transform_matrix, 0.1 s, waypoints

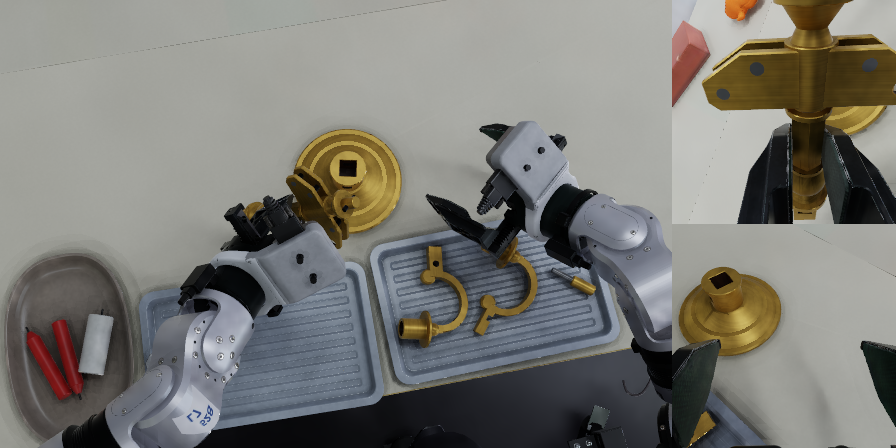R 344 -110 82, 65 57 -51, 65 -76 -2, 82. L 327 56 103, 67 -51 -54, -74 -36 -57, 15. Camera 142 50 822, 22 -4 -97, -19 -98 0
right matrix: 0.396 0.649 0.650 0.344 0.315 -0.760 0.568 -0.110 0.863 -0.020 -0.505 0.082; gripper: 0.082
left matrix: -0.099 -0.737 0.669 0.327 -0.780 -0.359 -0.512 0.056 0.617 -0.572 -0.540 0.103; gripper: 0.015

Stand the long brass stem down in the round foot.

right matrix: 0.396 0.648 0.651 0.344 0.312 -0.761 0.568 -0.110 0.863 -0.022 -0.504 0.082
left matrix: -0.017 -0.645 0.764 0.341 -0.691 -0.545 -0.475 0.048 0.723 -0.536 -0.436 0.123; gripper: 0.000
